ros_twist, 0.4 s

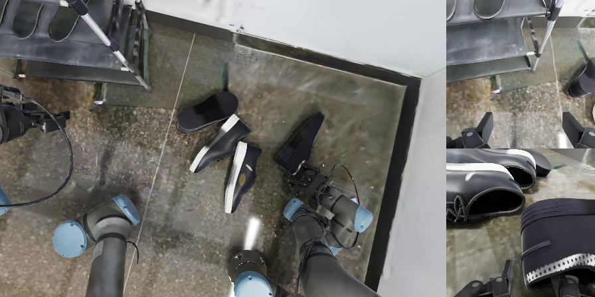R 422 -368 36, 36 71 -60, 90 -42 4, 50. L 374 359 422, 47 -2 -88, 1 -100 3, 88. Camera 336 -112 1079, 9 3 -100, 27 -96 0

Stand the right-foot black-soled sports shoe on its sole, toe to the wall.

right_twist: {linear: {x: 0.001, y: 0.002, z: -0.004}, angular: {x: 0.00, y: 0.00, z: 0.00}}
right_gripper: {position: 0.050}
left_twist: {linear: {x: 0.000, y: 0.000, z: 0.000}, angular: {x: 0.00, y: 0.00, z: 0.00}}
left_gripper: {position: 0.088}
